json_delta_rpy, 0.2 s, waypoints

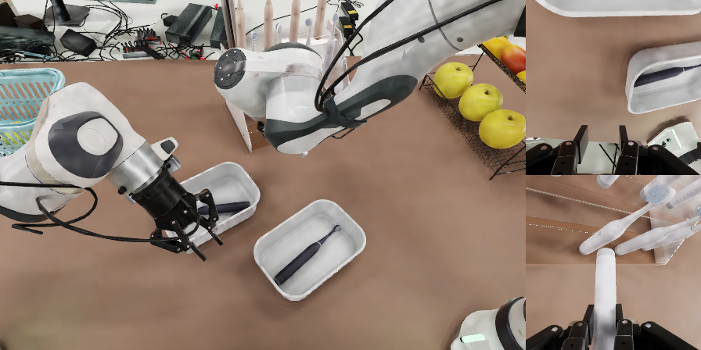R 503 -166 142, 42 -40 -82, 25 -81 53, 24. L 164 27 172, -38 -55 -74, 57 -77 28, 39. Camera -111 -69 769, 59 -1 -80, -2 -100 0

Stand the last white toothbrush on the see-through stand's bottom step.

{"right": {"position": {"x": 2.8, "y": 3.7, "z": 7.9}, "rotation": {"roll": -3.7, "pitch": 3.9, "yaw": 14.4}, "grip": 0.00}, "left": {"position": {"x": -6.5, "y": 12.4, "z": 6.0}, "rotation": {"roll": 0.6, "pitch": 1.3, "yaw": -0.7}}}
